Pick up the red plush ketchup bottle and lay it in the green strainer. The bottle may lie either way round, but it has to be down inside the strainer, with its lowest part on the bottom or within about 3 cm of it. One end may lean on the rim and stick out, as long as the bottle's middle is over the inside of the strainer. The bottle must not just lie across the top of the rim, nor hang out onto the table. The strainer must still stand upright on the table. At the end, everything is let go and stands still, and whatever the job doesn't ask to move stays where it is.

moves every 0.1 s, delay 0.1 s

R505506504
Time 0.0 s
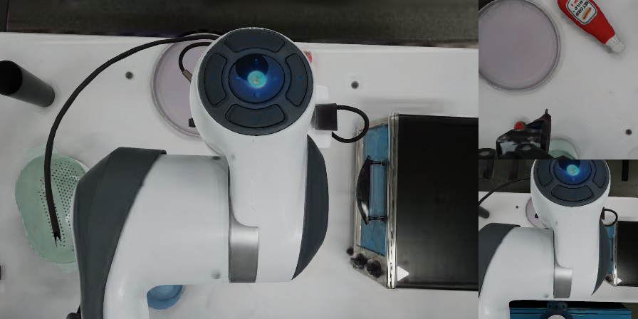C587 R501660258500600498573499432085e503577138

R511512508500499500500
R519520513500495500500
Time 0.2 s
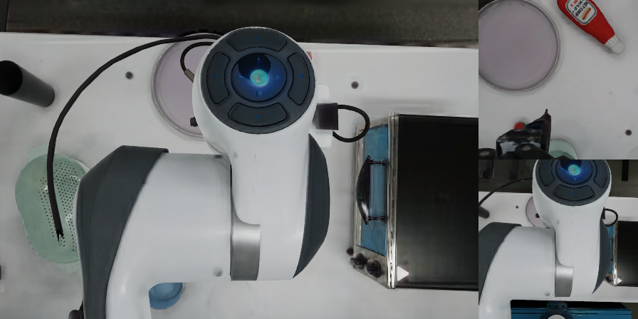C587 R502661259500600498573499432085e503578139

R521522515500492500500
R517517513501493500500
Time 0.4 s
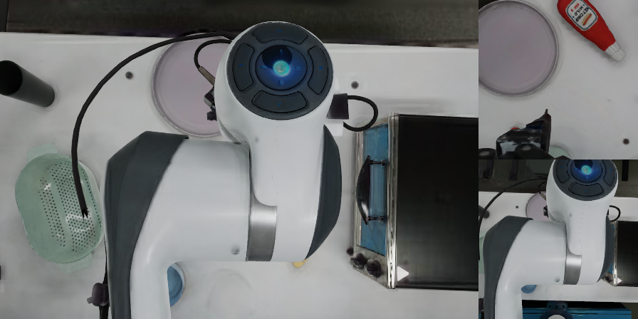C587 R508667262500600498577499437085e504579143

R516518513501491500500
R517521513500488500500
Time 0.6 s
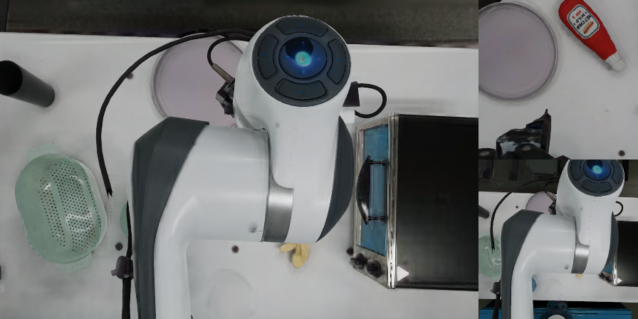C587 R510670264500600499580499440085e504580145

R521525515500489500500
R520525516501489500500
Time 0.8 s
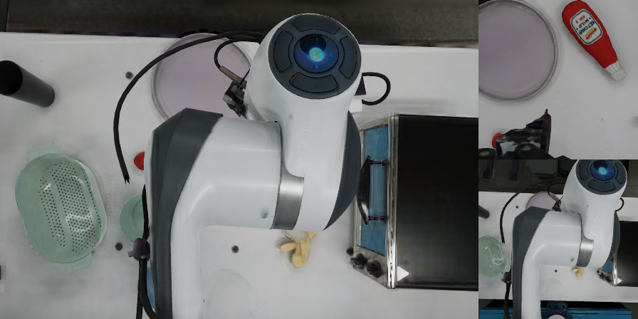C587 R515677267500600498586499449085e505581149

R517524513501488500500
R516524512500489500500
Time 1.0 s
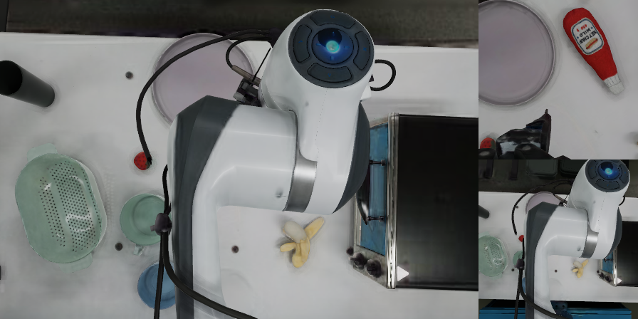C587 R518680269501600499589499455085e506583152

R516528513500489500500
R515528513501488500500
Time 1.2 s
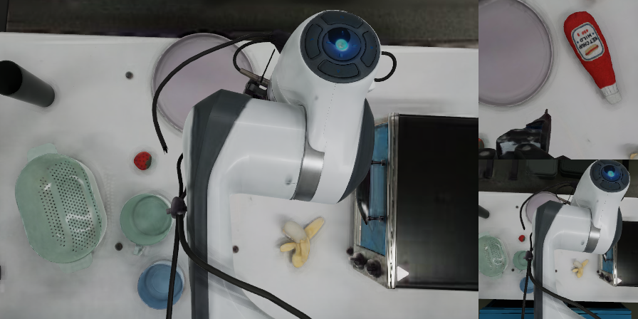C587 R521686272501600499593499462085e507584155

R514527511501488500500
R513528510500489500500
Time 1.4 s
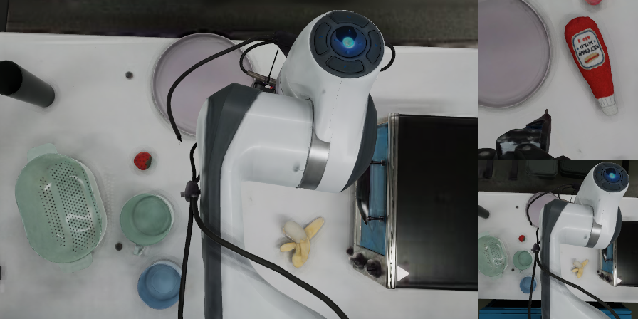C587 R525694275501600500596499473085e509587159

R512530509500488500500
R511530510501488500500
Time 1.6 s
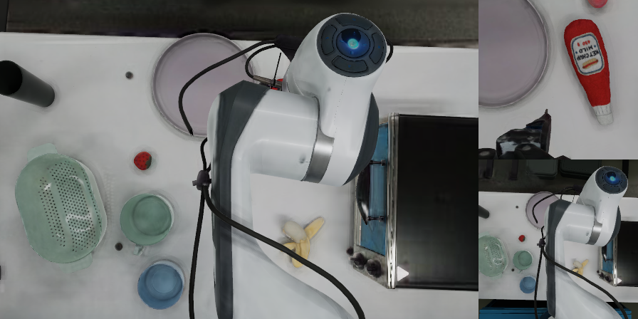C587 R527698276501600499598499479085e510588162

R510530508501489501500
R509531507500489500500
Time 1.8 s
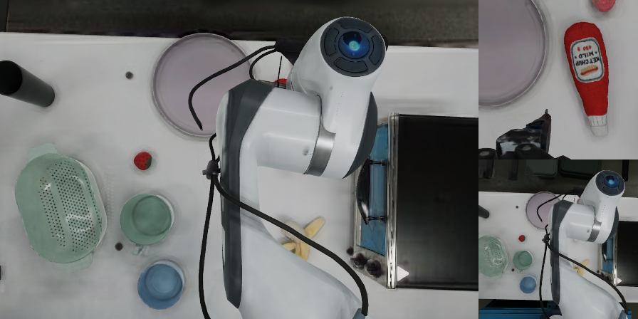C587 R530705278500600500599499488085e511591165

R507531507500489500500
R505532507501491500500
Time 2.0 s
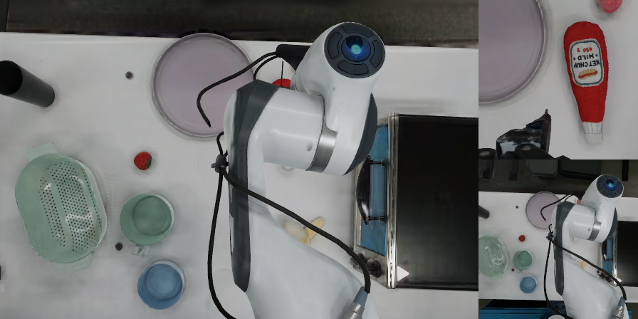C587 R532714279500600499600500499085e512594169

R505530505501494500500
R505527503500495500500
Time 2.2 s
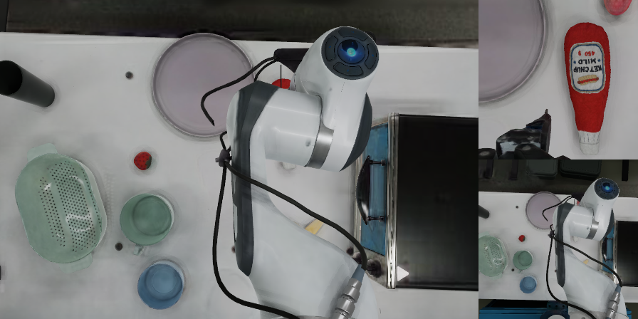C587 R533720280500600500600500503085e513597171

R502519503500496500500
R501513503
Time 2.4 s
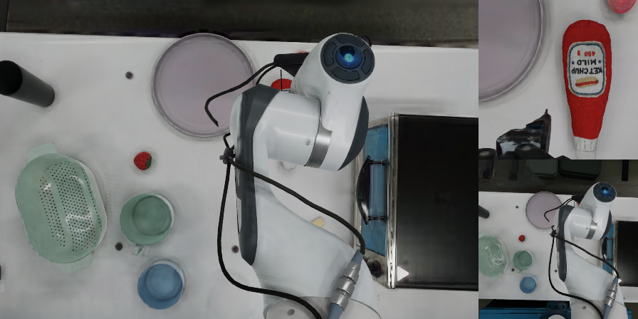C587 R533725280500600500600500506085e514598173

R501512502
R500514501
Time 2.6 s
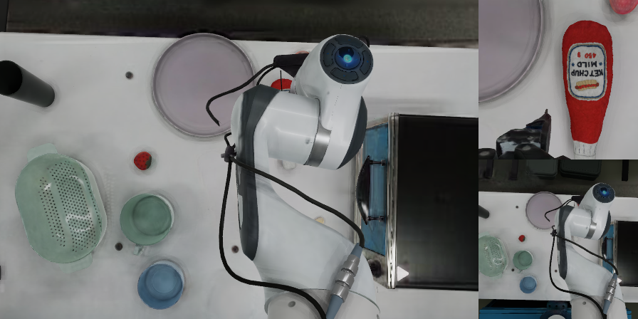C587 R534727280500600500600500506085e514599174

R500512501
R500507501
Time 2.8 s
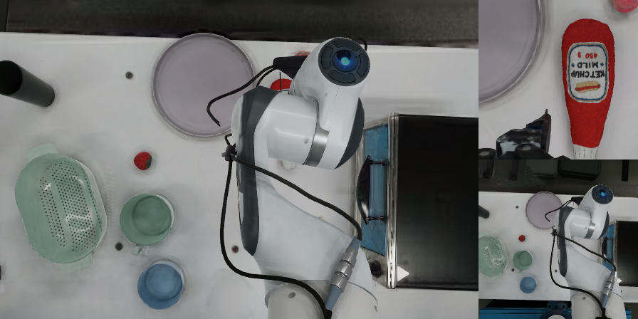C587 R534730281500600500600500506085e515600175

R501506501
R500507501
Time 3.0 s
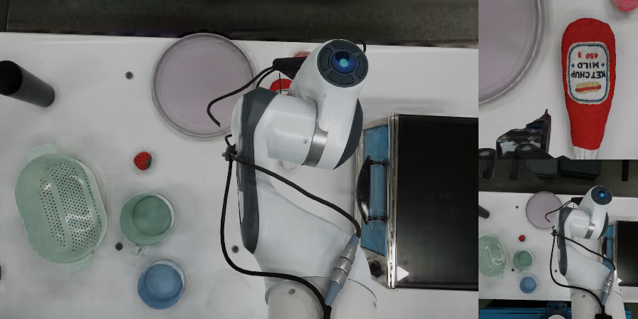C587 R534731281500600500600500506085e515601176

R500507501
R500507501
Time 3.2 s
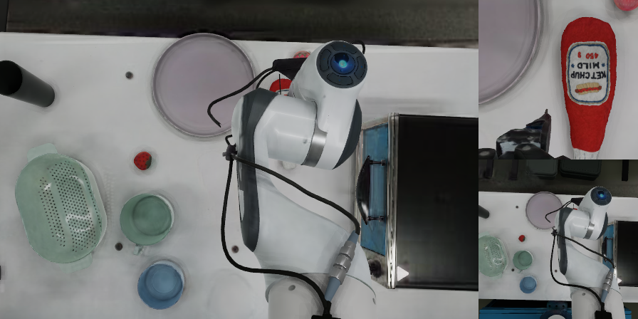C587 R534733281500600500600500506085e515602176

R501504501
hold
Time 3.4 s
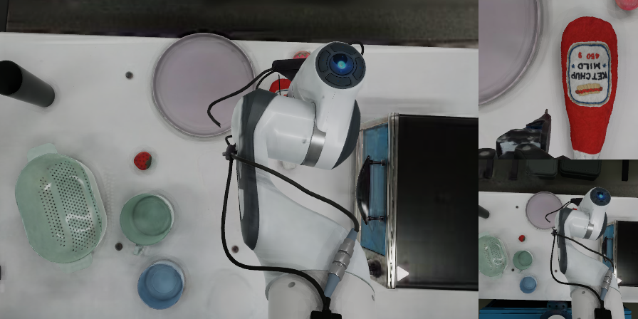C587 R534734281500600500600500506085e515602177

hold
hold
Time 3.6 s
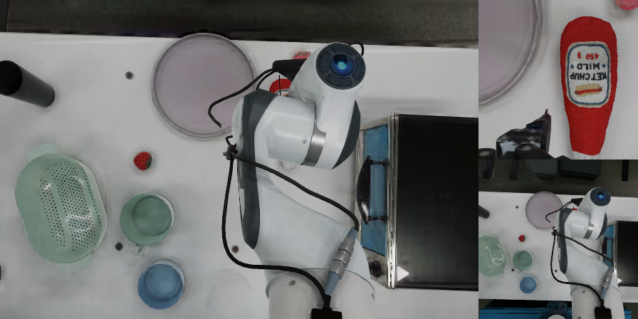C587 R534734281500600500600500506085e515602177

hold
R499507501
R499516501
R499529502500499500500
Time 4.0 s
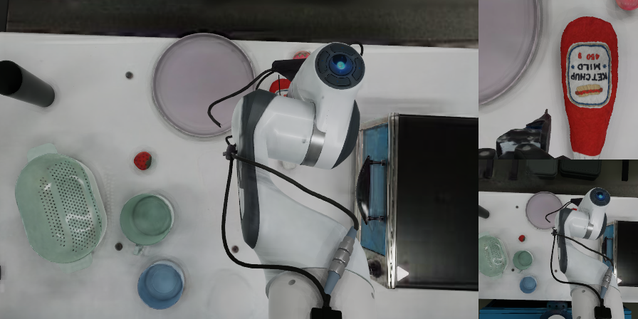C587 R534736281500600500600500507085e515603177

R500535502
R500527503
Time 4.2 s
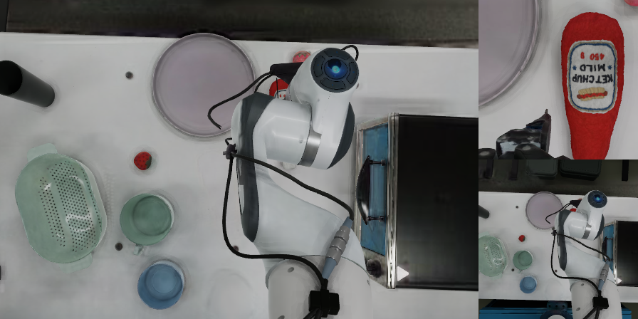C587 R533744281500600499600500507085e516607180

R501523502
R500521502
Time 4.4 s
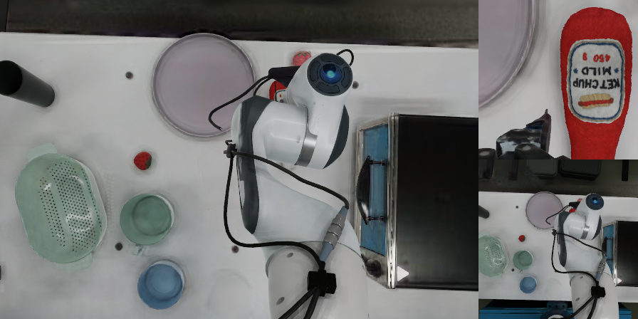C587 R533748281500600500600500507085e516609182

R500523501
R500514502
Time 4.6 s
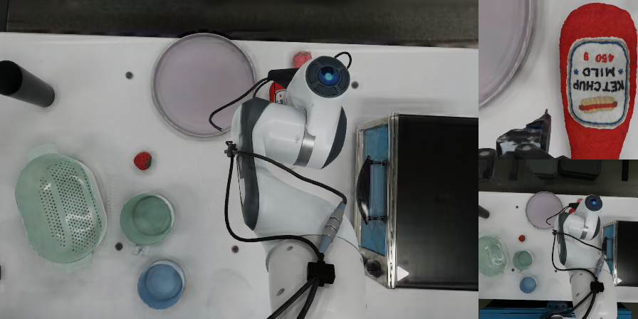C587 R533753281500600500600500507085e516611183

R501508501
R501508501
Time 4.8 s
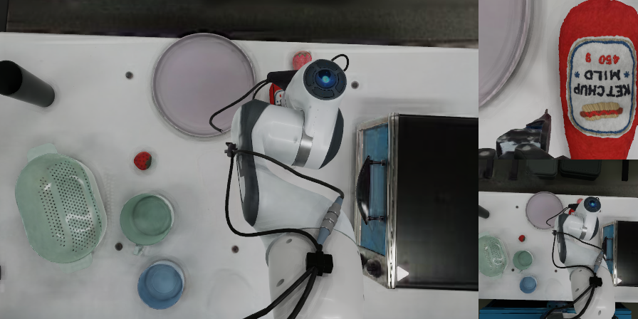C587 R533755281500600500600500508085e517613184

R500513500
R500510502
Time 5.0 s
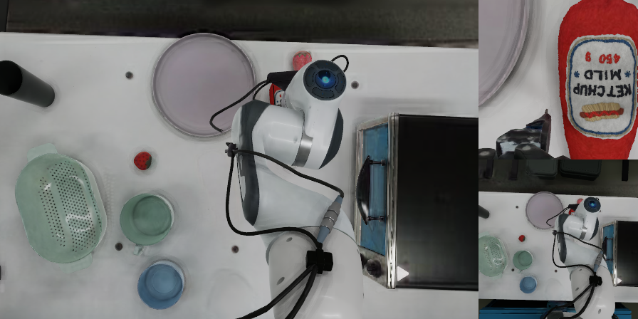C587 R533757281500600500600500507085e517614185

R500506501
R500505501
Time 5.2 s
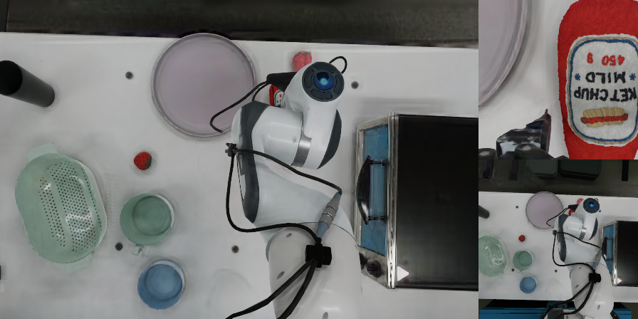C587 R533759281500600500600500508085e517615186

R500508501
R501509501
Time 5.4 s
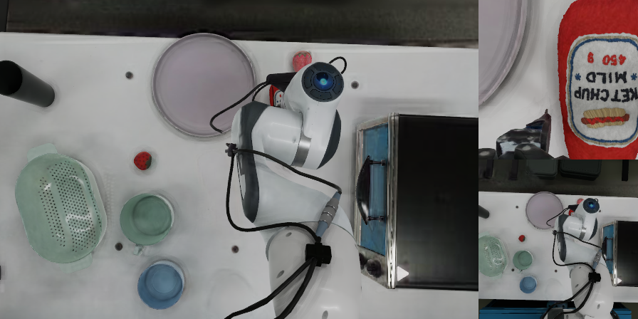C587 R533760281500600500600500508085e517615186

R501507501
R501503501500499500460
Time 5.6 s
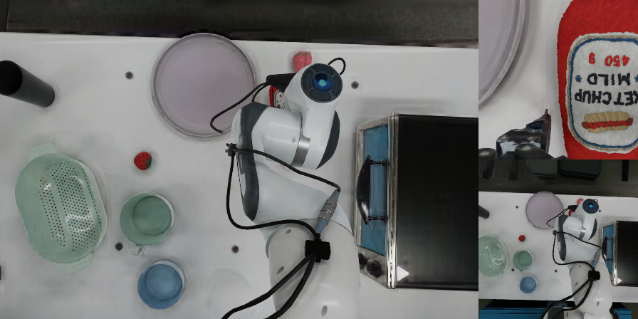C587 R533762281500600500600500507085e517616187

R500501501500499500460
R500500500500500500460
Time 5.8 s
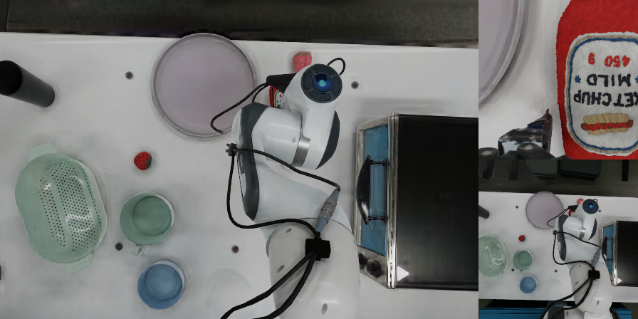C587 R534762281500600500600500508078e517617187

R500501500500500500460
R500501500500500500460
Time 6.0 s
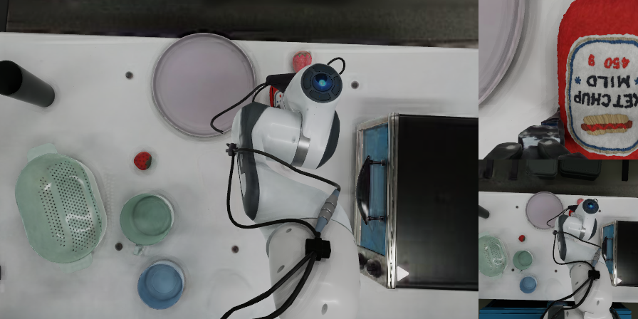C587 R534762282500600500600500508062e517617187

R500501499500500500460
R500501499500500500460
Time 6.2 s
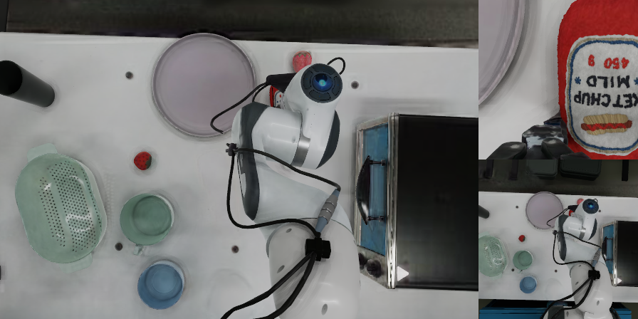C587 R534762282500600500600500508060e517617187

R500501499500500500460
R500490500
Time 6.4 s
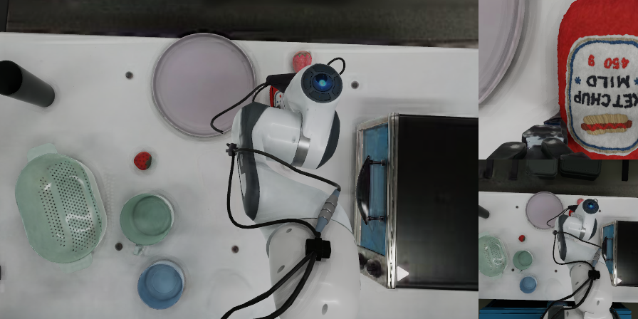C587 R534762281500600500600500508060e517617187

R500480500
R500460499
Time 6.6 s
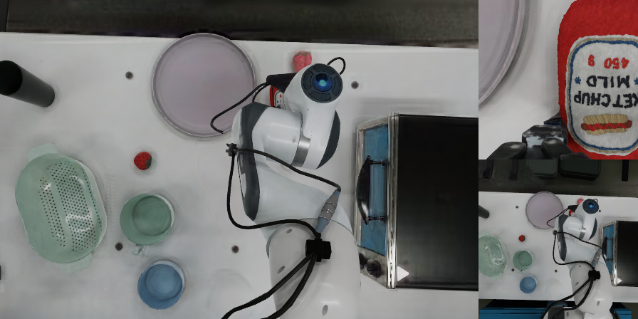C587 R534759282500600500600500508060e517615185

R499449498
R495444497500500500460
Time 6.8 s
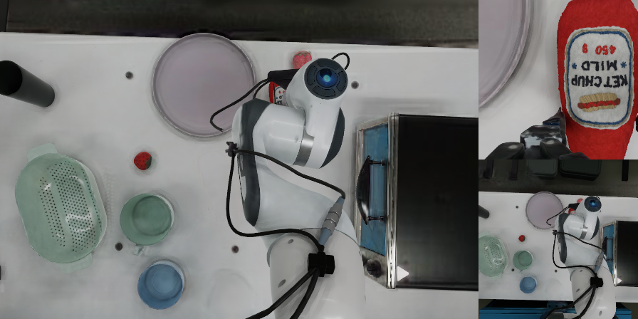C587 R534752282500600500600500508058e517611183

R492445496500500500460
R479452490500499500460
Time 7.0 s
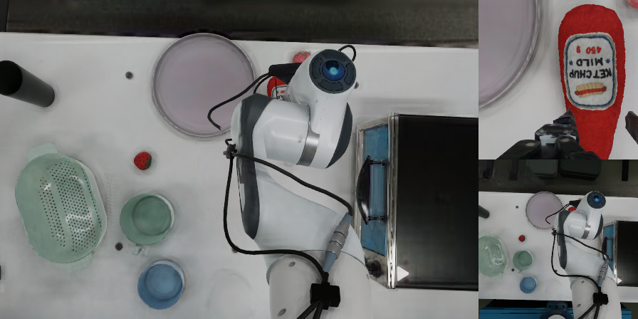C587 R533740282500600501600500509042e516605179

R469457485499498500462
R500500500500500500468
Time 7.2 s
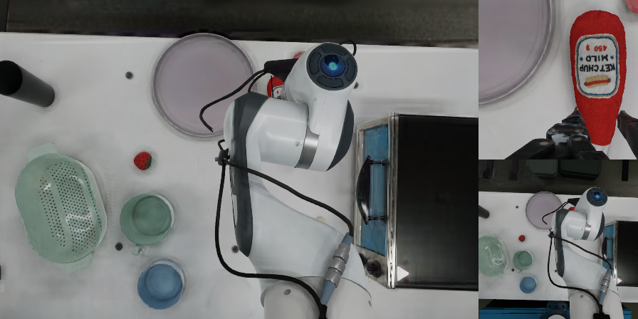C587 R528730280500600500600500510027e514600174

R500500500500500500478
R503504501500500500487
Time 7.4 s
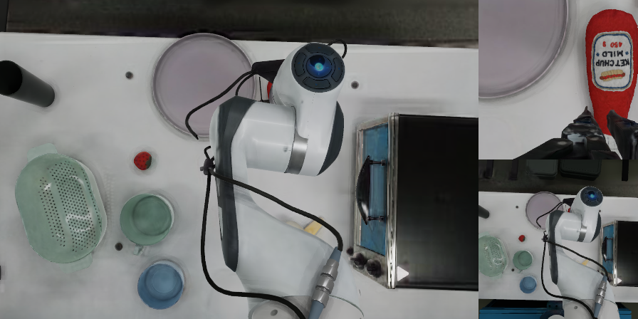C587 R527729279500600500600500510008e512597172

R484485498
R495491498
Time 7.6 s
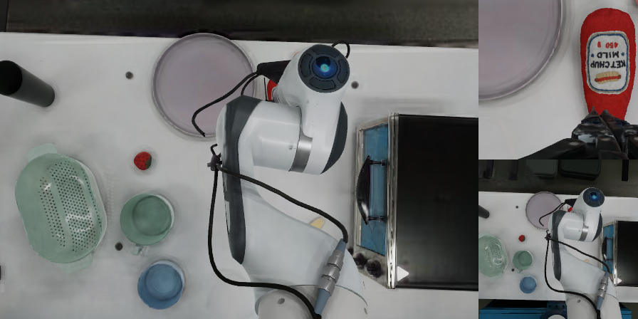C587 R524727279500600500599500510000e513598173

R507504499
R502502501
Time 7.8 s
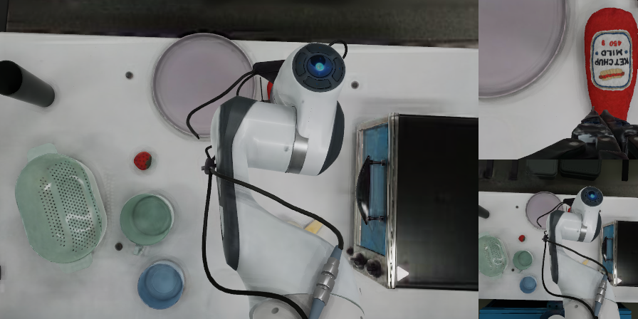C587 R527729278500600500600500510000e512597173

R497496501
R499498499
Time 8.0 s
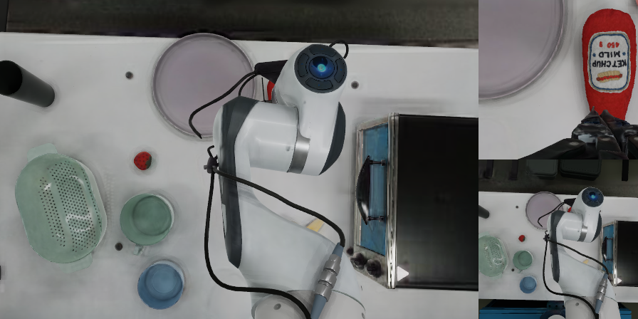C587 R526728279500600500599500510000e513598173

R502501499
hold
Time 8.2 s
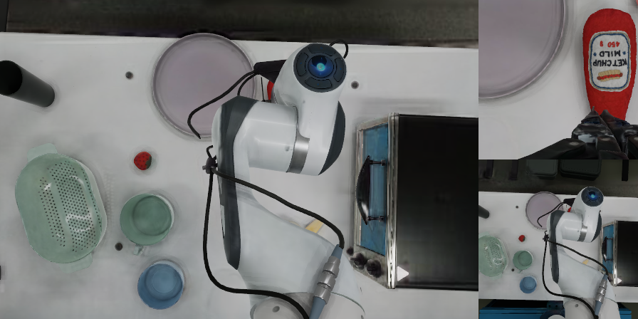C587 R526728279500600500600500510000e512597173

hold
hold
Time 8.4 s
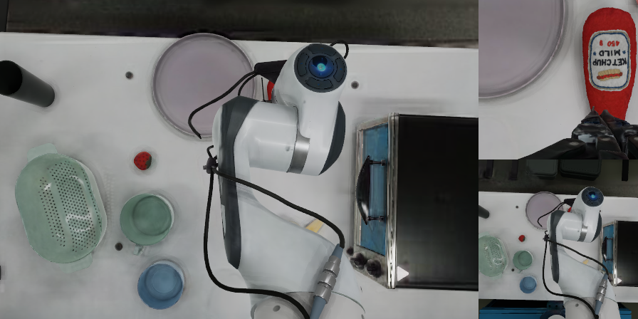C587 R526728278500600500600500510000e512598173

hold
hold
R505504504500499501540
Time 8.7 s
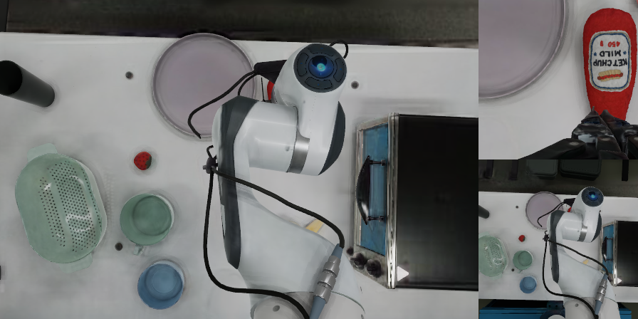C587 R526728279500600500599500510000e512598173

R510508507500499501540
R514513510500499500540
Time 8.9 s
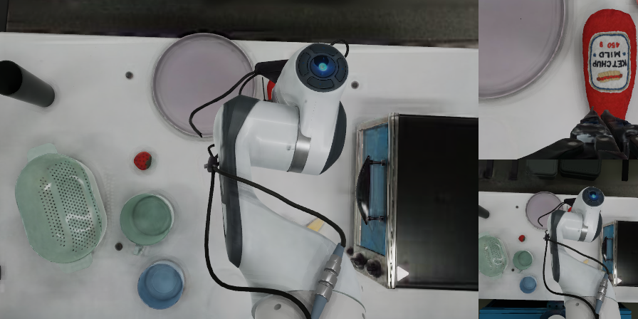C587 R527729279500600500599500511006e513598173

R512515510500499500540
R509515509500499500540
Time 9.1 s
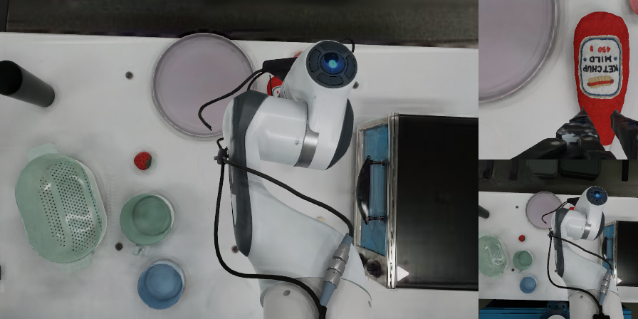C587 R530732281499600500599501511024e514601176

R510517507500499500540
R507518505500499500540
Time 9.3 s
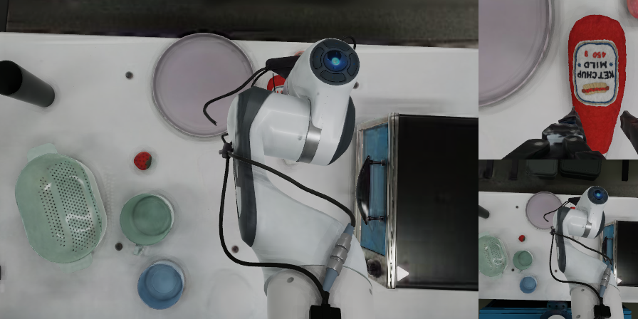C587 R532736283499600500599501512046e516604178

R504519504500499499539
R501519502500499499530
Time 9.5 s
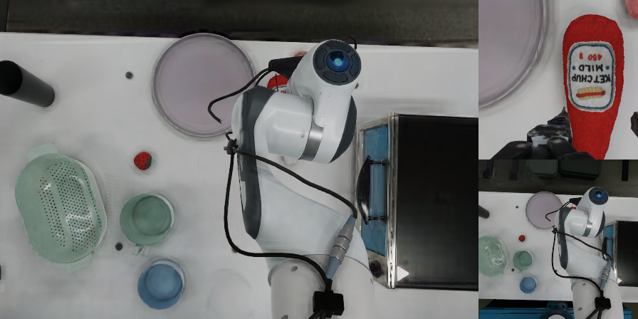C587 R533739284499600500599501513059e516606180

R501520501500498500521
R501520501500499500513
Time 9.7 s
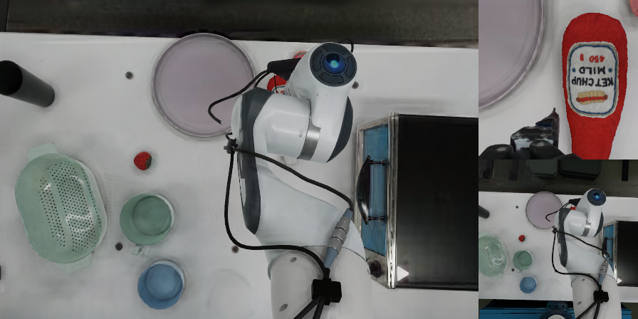C587 R533744284499600500599501514077e517608181

R501520501
R500520501
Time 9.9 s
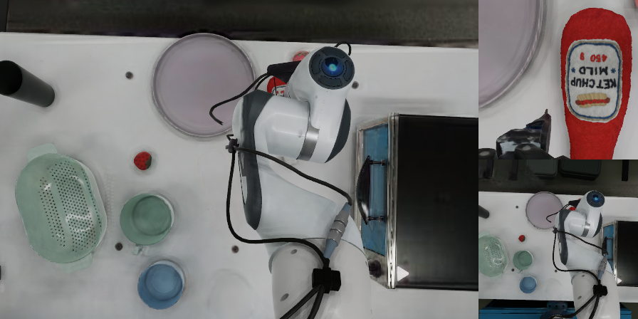C587 R533748284499600500599501514085e517610183

R500520501
R500512501
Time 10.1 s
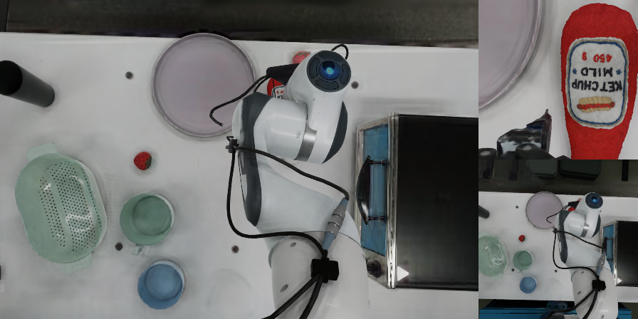C587 R533752284499600500599501514085e517612184

R501509501
R501509501
